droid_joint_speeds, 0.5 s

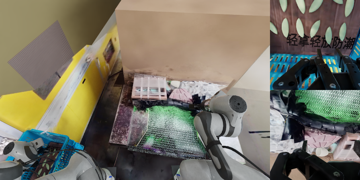R joints -4 -63 -7 -162 -2 127 -6, 351 -356 384, 48 1 -88, 1 100 2, 88. L joints -52 -33 128 -137 35 153 56, 197 759 22, 18 -5 -98, 12 99 -2, 30. Camera -77 33 1129, 62 1 -79, -2 -100 -3

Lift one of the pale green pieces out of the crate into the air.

[0.00, 0.00, 0.00, 0.00, 0.00, 0.00, 0.00, 0.00, -0.16, -0.20, 0.17, 0.11, 0.11, 0.11, -0.06, 0.66]
